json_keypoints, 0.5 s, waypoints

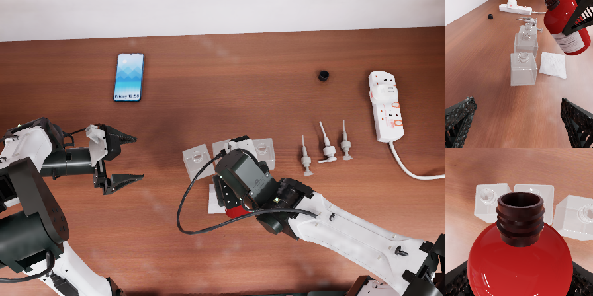R 273 -1 120, 53 26 -81, 30 -95 -11, 65. L 323 220 122, 19 -89 -42, -98 -21 1, 86. Camera 12 24 899, 39 0 -92, -3 -100 -1
{"right": {"points": [209.8, -32.7, 216.6, 260.2, 39.2, 124.4, 285.9, -41.1, 114.9]}, "left": {"points": [301.1, 326.3, 172.2, 271.5, 208.4, 122.8, 375.5, 230.8, 121.5]}}

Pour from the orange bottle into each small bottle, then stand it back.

{"right": {"points": [249.6, -28.0, 223.4, 274.8, 37.4, 119.2, 293.6, -32.8, 106.0]}, "left": {"points": [301.2, 326.3, 172.3, 271.3, 208.4, 122.9, 375.6, 230.8, 121.5]}}
